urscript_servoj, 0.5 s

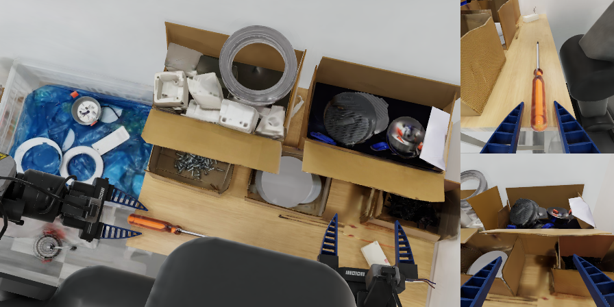R joints 53 -9 10 -120 36 -20 -51, 243 -217 145, 96 13 -26, 12 -99 -5, 102. L joints 0 41 -18 -57 -63 -82 47, 168 193 18, 0 -92 -38, -100 1 -1, 43. Camera 120 -5 1146, 19 4 -98, 23 -97 0
servoj([0.9314, -0.1611, 0.1663, -2.0857, 0.6205, -0.3419, -0.8883]) # right
rq_move(0) # right
servoj([-0.0084, 0.7092, -0.3177, -0.9943, -1.1006, -1.4227, 0.8133]) # left
rq_move(148) # left

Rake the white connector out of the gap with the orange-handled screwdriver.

servoj([-0.0551, 0.7189, -0.4240, -0.9327, -1.0209, -1.3841, 0.8639]) # left
rq_move(161) # left
